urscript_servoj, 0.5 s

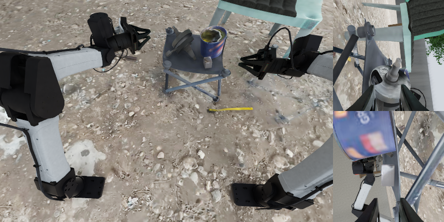R joints -14 118 88 -26 -78 40, 474 -289 201, 35 92 -17, -15 -13 -98, 21. L joints -11 130 98 24 43 -76, 593 112 226, 59 -80 -10, -6 -17 98, 26. Camera 54 5 573, 45 2 -90, 4 -100 0
servoj([-0.2407, 2.0635, 1.5366, -0.4482, -1.3648, 0.6945]) # right
rq_move(200) # right
servoj([-0.1834, 2.2772, 1.7149, 0.4188, 0.7500, -1.3278]) # left
rq_move(188) # left

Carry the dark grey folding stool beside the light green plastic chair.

servoj([-0.2439, 2.0626, 1.5611, -0.4623, -1.3770, 0.6888]) # right
rq_move(201) # right
servoj([-0.1834, 2.2915, 1.7178, 0.4057, 0.7516, -1.3245]) # left
rq_move(187) # left
